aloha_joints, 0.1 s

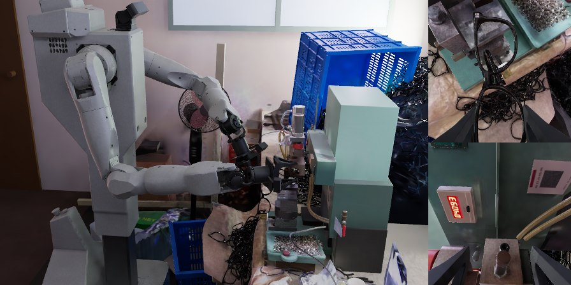R joints -14 -8 -14 87 -102 -32 -14, 751 -326 309, 95 31 0, 0 0 -100, 59. L joints 66 13 -87 -84 112 38 -56, 614 -194 231, 44 -26 -86, -51 -86 0, 46. Camera 642 -1749 927, -11 93 -34, 99 11 0
[1.153, 0.224, -1.512, -1.475, 1.946, 0.655, -0.970, 0.51, -0.241, -0.143, -0.245, 1.515, -1.776, -0.551, -0.237, 0.66]

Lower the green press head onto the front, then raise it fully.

[1.200, 0.201, -1.591, -1.433, 1.968, 0.609, -0.915, 0.34, -0.241, -0.143, -0.245, 1.515, -1.776, -0.551, -0.237, 0.55]
